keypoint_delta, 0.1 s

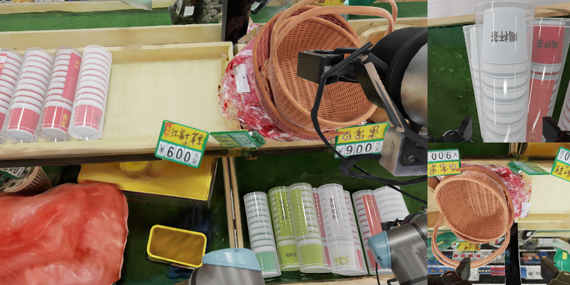R 168 239 311, -5 53 85, -100 0 -6, 88. L 597 875 318, 30 88 38, -95 31 3, 88. Camera 1046, 0 81 59, 100 0 0

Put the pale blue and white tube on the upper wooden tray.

R500500500504500501496500500 L509526501498498501498498503
